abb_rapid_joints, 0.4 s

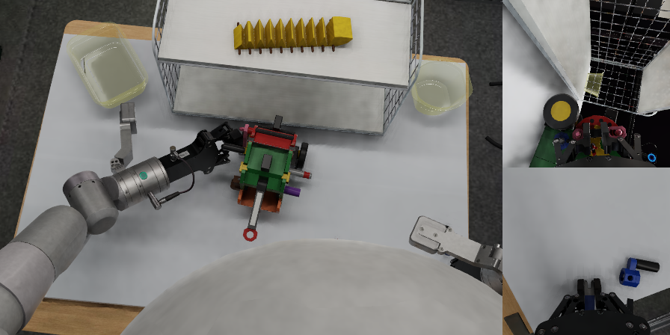R joints 49 64 -106 -94 34 22 17, 277 -272 17, 9 25 -96, 95 -31 1, 12. L joints -18 26 49 -46 -116 36 -31, 457 104 75, 58 -78 -22, 30 -4 95, 13. Camera 96 34 1021, 32 4 -95, 11 -99 0
T_ROB_R: MoveAbsJ [49.2,64.2,-105.6,-93.8,34.2,21.6,17.2], vmax, fine, tool0;
T_ROB_R: g_MoveTo 11.7;
T_ROB_L: MoveAbsJ [-18.5,26.4,49.1,-45.6,-116.3,36.4,-31.2], vmax, fine, tool0;
T_ROB_L: g_MoveTo 13.3;

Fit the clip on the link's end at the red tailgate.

T_ROB_R: MoveAbsJ [49.5,64.5,-105.6,-94.3,34.6,21.8,17.8], vmax, fine, tool0;
T_ROB_R: g_MoveTo 0.0;
T_ROB_L: g_MoveTo 0.0;
